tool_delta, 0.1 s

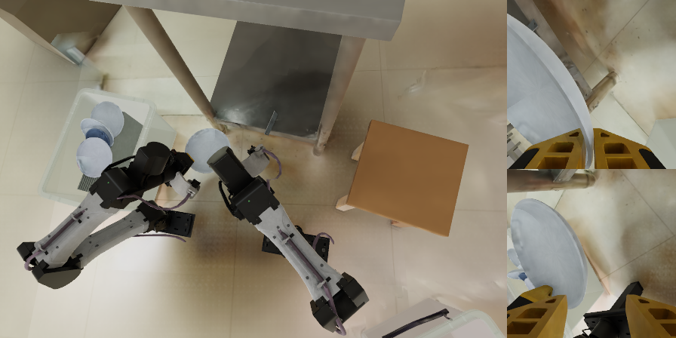R -163 719 173, -39 81 44, 53 59 -62, 39. L -301 760 212, 34 82 46, -69 55 -47, 3. Camera 1126, -13 96 23, 99 14 0

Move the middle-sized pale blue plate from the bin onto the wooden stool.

R500499506500502500499 L505497504498499501497
